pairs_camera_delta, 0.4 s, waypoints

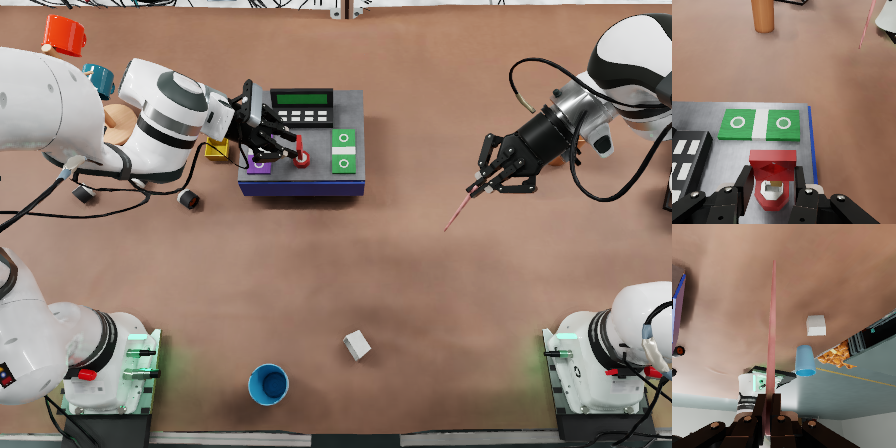R 248 -60 785, -67 58 46, 50 81 -30, 7. L -96 -172 972, 77 23 60, 0 93 -36, 37. Camera 1033, -1 -36 -93

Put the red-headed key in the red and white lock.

R: position x=+0 y=+0 z=+0 rotation rx=+0.0 ry=-0.1 rz=+0.0 grip=-7 | L: position x=+4 y=+5 z=+25 rotation rx=+0.8 ry=-0.3 rz=+0.8 grip=-37
